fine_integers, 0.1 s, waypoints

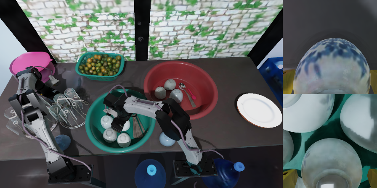R 253 56 42, 8 13 -99, 87 -50 0, 84. L 465 516 25, 12 -8 -99, -44 -90 2, 88. Camera -125 -46 865, 57 -1 -82, -4 -100 -1
25330,5568,4206,-26470,-15303,-2047,8430,46489,51598,2522,30028,-6991,2119,8781

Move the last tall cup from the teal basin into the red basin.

26157,6225,10347,-26569,-15186,-1963,8379,47354,51978,4330,29947,-7086,2312,8822
